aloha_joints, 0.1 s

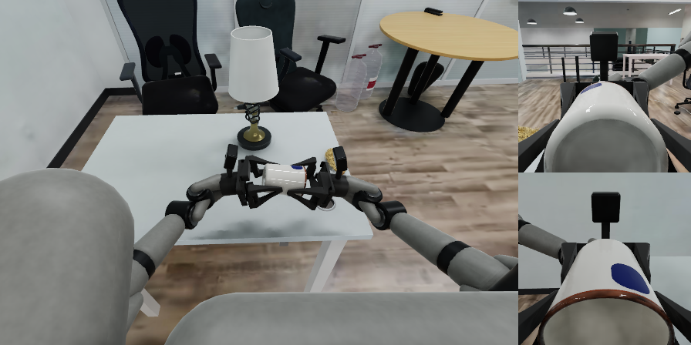R joints -9 31 -30 -80 41 -27 -75, 479 -17 163, 0 99 17, 100 0 0, 75. L joints -4 28 -22 -84 37 -22 -79, 479 18 172, -1 -98 19, -100 1 0, 72. Torso joints 667. Base. Camera 63 59 625, 69 0 -72, 0 -100 0
[-0.073, 0.496, -0.384, -1.472, 0.649, -0.378, -1.372, 0.80, -0.161, 0.542, -0.522, -1.388, 0.717, -0.478, -1.312, 0.83, 0.667, 0.000, 0.000, 0.000]

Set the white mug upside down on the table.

[-0.074, 0.497, -0.384, -1.474, 0.650, -0.378, -1.363, 0.35, -0.161, 0.544, -0.523, -1.388, 0.716, -0.479, -1.309, 0.38, 0.667, 0.000, 0.000, 0.000]
